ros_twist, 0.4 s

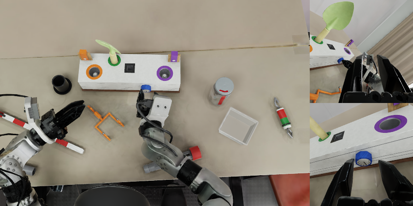R 370 -31 56, 94 11 -34, -3 -93 -38, 38. L 293 129 190, 59 -79 13, -60 -33 73, 23. Camera 79 -54 924, 29 0 -96, 1 -100 0

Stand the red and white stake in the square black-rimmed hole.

right_twist: {linear: {x: -0.045, y: -0.062, z: 0.024}, angular: {x: 0.11, y: -0.01, z: 0.23}}
right_gripper: {position: 0.039}
left_twist: {linear: {x: 0.104, y: 0.094, z: -0.042}, angular: {x: 0.35, y: 0.12, z: 0.59}}
left_gripper: {position: 0.024}
